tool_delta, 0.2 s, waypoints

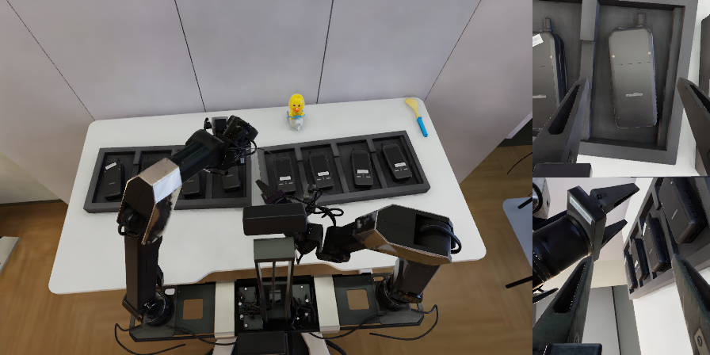R -26 739 392, -55 21 81, 18 98 -13, 60. L -135 770 516, -12 83 55, 99 6 13, 71. Camera 890, -2 86 50, 100 2 0

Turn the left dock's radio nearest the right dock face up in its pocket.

R491503496503501504499 L501500504499497496501
